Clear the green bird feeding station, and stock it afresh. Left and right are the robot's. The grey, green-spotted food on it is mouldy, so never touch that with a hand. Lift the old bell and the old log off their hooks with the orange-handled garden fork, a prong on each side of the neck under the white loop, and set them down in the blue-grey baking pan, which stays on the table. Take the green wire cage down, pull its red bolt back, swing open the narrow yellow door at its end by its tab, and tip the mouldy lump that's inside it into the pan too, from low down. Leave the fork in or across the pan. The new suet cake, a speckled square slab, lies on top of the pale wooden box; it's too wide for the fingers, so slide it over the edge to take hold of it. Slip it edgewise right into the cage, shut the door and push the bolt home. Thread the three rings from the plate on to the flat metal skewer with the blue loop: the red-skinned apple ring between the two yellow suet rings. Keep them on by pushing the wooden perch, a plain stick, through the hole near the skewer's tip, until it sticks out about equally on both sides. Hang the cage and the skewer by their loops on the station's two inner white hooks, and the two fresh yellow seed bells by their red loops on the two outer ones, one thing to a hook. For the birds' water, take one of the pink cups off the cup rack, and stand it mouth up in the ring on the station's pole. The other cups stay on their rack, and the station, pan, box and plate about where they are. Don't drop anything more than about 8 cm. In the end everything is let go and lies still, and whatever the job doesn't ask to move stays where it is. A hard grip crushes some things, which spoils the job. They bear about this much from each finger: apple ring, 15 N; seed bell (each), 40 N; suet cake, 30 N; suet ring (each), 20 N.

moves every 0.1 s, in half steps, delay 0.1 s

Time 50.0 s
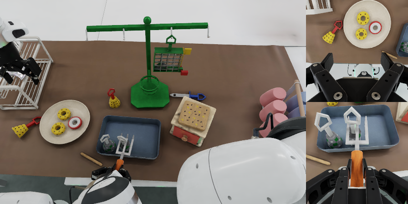C559 R467694296512578561598499482024e567588264 L390644355497599490600503496087e397581242

R474520457498502506490
R476520459498504506490
R476520461498504506490
R478518467498506504490
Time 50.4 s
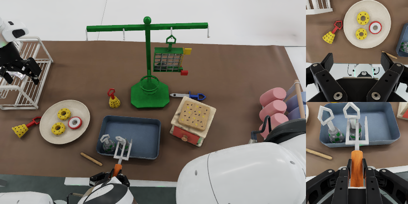C559 R466694291510579561599500484024e566588263 L390644355497599490600503496087e397581242

R481518471498506504490
R481516471498506502490
R479516473498506504490
R479514473498506504490
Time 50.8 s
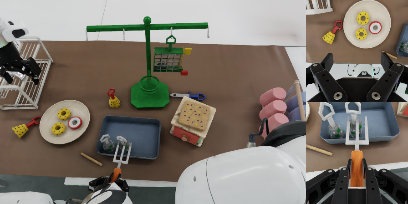C559 R466694288510578562599500484024e565588262 L390644355497599490600503496087e397581242

R477514473496506504490
R479514475496506502490
R479514479496506502490
R481514483496508502490
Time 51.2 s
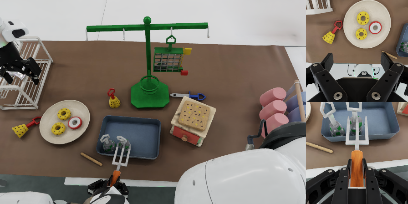C559 R465694286509578562599501485024e565588262 L390644355497599490600503496087e397581242

R481516485496508502490
R481516487496508504490
R483516487496508504490
R483516487496506504490
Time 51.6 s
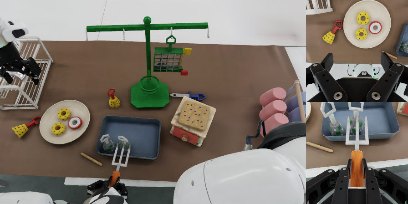C559 R465694286509578562599501484024e564589262 L390644355497599490600503496087e397581242

R485514489496506502490
R488510495
R492504498
R496500502
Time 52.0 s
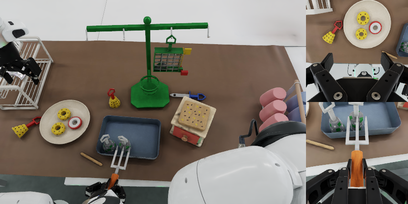C559 R463696284510579560598501481024e562590263 L390644355497599490600503496087e397581242

hold
R502496502
R502496502
R504496502
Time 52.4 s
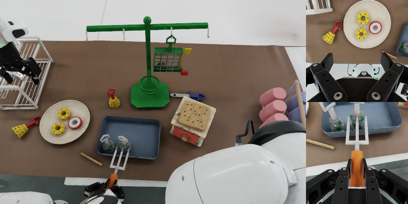C559 R462697284511580559598501481024e561591264 L390644355497599490600503496087e397581242

R504496502
R504496502
R504496502
R504498502
R504498502
R504480502
R504462500
R504424496
R504394492500498500490
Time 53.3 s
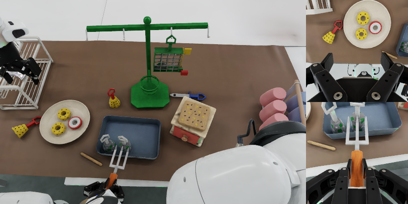C559 R462694284510579561598503481024e563590263 L390644355497599490600503496087e397581242

R504366490496490498490
R505352488494482496490
R506350490492470494490
R508354492494460494490
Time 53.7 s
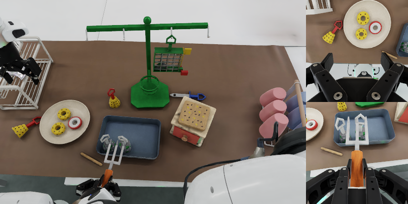C559 R461676284506577563599504486024e570585257 L390644355497599490600503496087e397581242

R512374507492452494490
R517396523492446496490
R530434553494448498490
R539462576496450498490
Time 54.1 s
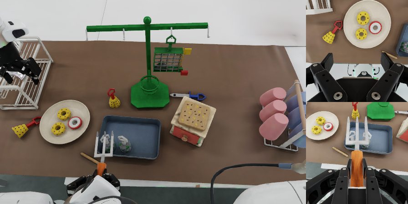C559 R461656284494579561600501509024e582580248 L390644355497599490600503496087e397581242

R541484574496460500490
R541494576496462500490
R539498574494462502490
R537498572494462502490
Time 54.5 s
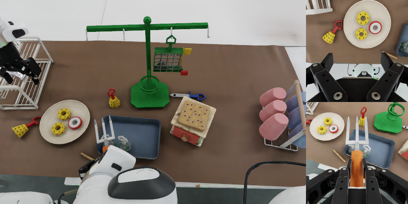C559 R466653297483579559596499529024e593579240 L390644355497599490600503496087e397581242

R538496578494460502490
R538492578494460504490
R533492573494460504490
R533490573494460504490
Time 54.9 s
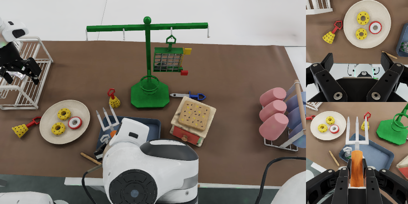C559 R471654310474580554589498546024e598579239 L390644355497599490600503496087e397581242

R531490571496458504490
R529490567496460506490
R529490571496460506490
R529490573496458506490
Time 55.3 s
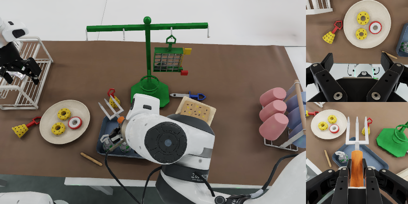C559 R476654323465581547578497562024e602578241 L390644355497599490600503496087e397581242

R525490569496460508490
R521506567496456508490
R515526565496452508490
R504556548496450506490
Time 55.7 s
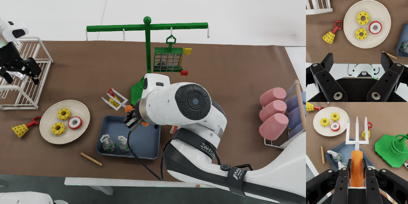C559 R482654334457582538564499577024e605578246 L390644355497599490600503496087e397581242

R496578534498452506490
R487578523500462506490
R483582515500464506490
R484584511502464506490
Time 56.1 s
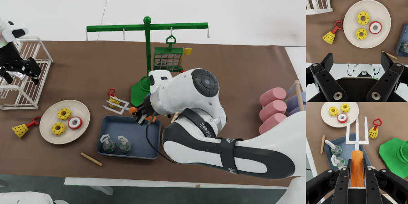C559 R484665337449583524544501590024e603578253 L390644355497599490600503496087e397581242

R487580513502466506490
R491584516504468506490
R491588520504468506490
R491580522506470504490
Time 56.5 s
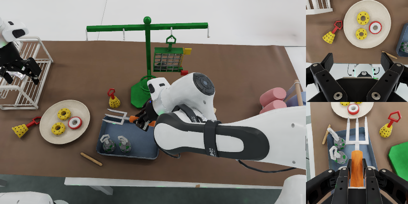C559 R484678336445582512526504597024e597579258 L390644355497599490600503496087e397581242

R489578525506474504490
R485574525504476504490
R483564525504484504490
R483554529504492502490
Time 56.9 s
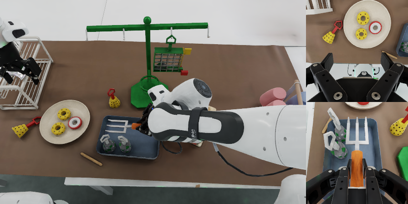C559 R484691335443582503511503599024e589580261 L390644355497599490600503496087e397581242

R483548529
R483544527
R485546525504500506490
R485548525504500506490
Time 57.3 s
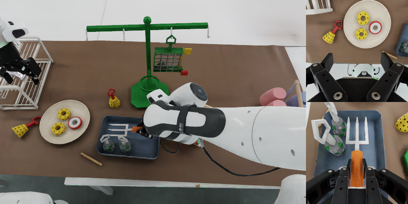C559 R484700335443582502508503600024e582582262 L390644355497599490600503496087e397581242

R485536525
R485534527
R485528527
R487526527504502504490
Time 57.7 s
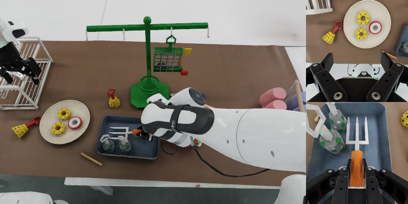C559 R484706335443582501507504600024e577583263 L390644355496599490600503496087e397581242

R489522529504502504490
R489520529504502504490
R489518529504502506490
R489518529504502506490
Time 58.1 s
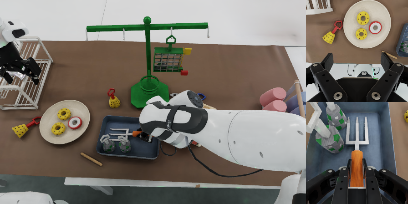C559 R483709335443582501507504600024e574584264 L390644355496599490600503496087e397581242

R491518528504502504490
R493518528
R493518526504504504490
R493516526504504504490
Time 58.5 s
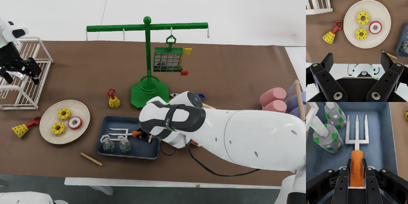C559 R483711335443582501507504600024e573585264 L389644355496599490600503496087e397581242

R493512526504504504490
R493510526
R493508526
R493506526504502502514
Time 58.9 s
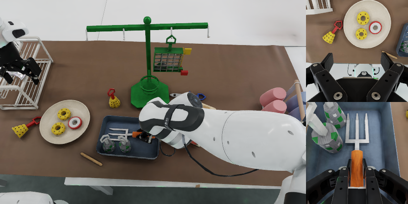C559 R483712335443582501508504600024e572585264 L389644355496599490600503496087e397581242

R493506528504502502514
R493506524504502502514
R495504518504502502509
R496502510
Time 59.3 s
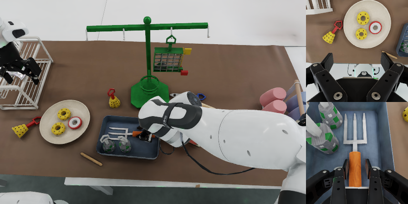C559 R483713338442582503508503600038e570586265 L389644355496599490600503496087e397581242

hold
R500496498
R502494498
R502496498
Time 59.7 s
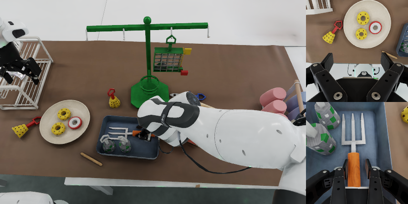C559 R482713339442581504509502600038e569587265 L389644355496599490600503496087e397581242

R502496498
R504496498
R502496498
R504496498
R504496498
R502496498
R502496498
R502496496
R504496496
R504498496
R504500496
